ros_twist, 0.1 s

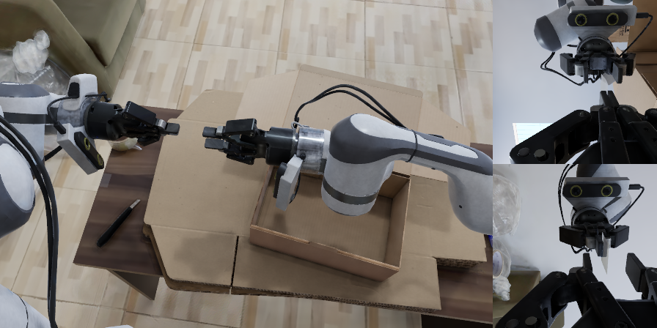R 445 175 316, 0 100 0, 0 0 100, 40. L 453 251 319, -2 -100 3, 2 -3 -100, 2. Camera 59 49 966, 46 6 -89, 14 -99 0

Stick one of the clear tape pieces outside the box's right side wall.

right_twist: {linear: {x: 0.000, y: 0.000, z: 0.000}, angular: {x: 0.00, y: 0.00, z: 0.00}}
right_gripper: {position: 0.039}
left_twist: {linear: {x: -0.002, y: -0.030, z: 0.001}, angular: {x: -0.04, y: 0.02, z: -0.01}}
left_gripper: {position: 0.000}
